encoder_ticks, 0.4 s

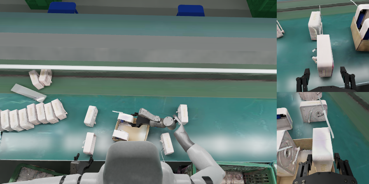R joints 13 33 -41 -91 17 10 40, 382 25 111, 23 87 -43, 97 -26 0, 51. L joints 45 81 57 -120 -19 -47 65, 157 295 103, 89 -9 -44, -10 -100 0, 71. Camera 22 1 1258, 44 -1 -90, 1 -100 2
2201,2421,1577,1015,2240,2167,2503,51,2562,2966,2700,677,1828,1514,2784,71

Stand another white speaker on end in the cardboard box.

2184,2458,1598,968,2260,2185,2506,54,2562,2966,2700,677,1828,1514,2784,72
